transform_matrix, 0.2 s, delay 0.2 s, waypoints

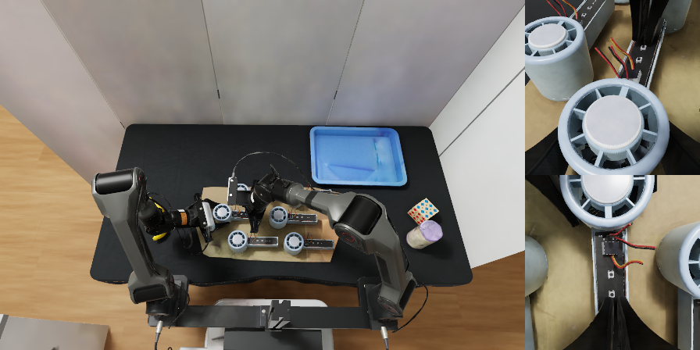R 249 78 57, 4 26 -96, 100 -2 3, 0. L 250 166 29, 30 -80 -53, -94 -32 -4, 59. Camera -110 30 1013, 46 1 -89, 2 -100 0
right matrix: 0.009 0.999 0.037 0.249 0.965 -0.019 0.261 0.078 0.261 0.033 -0.965 0.057; gripper: 0.000
left matrix: 0.136 -0.945 0.298 0.250 -0.509 -0.324 -0.797 0.166 0.850 -0.043 -0.525 0.029; gripper: 0.059

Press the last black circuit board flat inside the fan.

right matrix: 0.009 1.000 0.029 0.247 0.967 -0.016 0.254 0.075 0.255 0.025 -0.967 0.042
left matrix: 0.150 -0.943 0.298 0.250 -0.513 -0.332 -0.792 0.167 0.845 -0.034 -0.534 0.030; gripper: 0.018
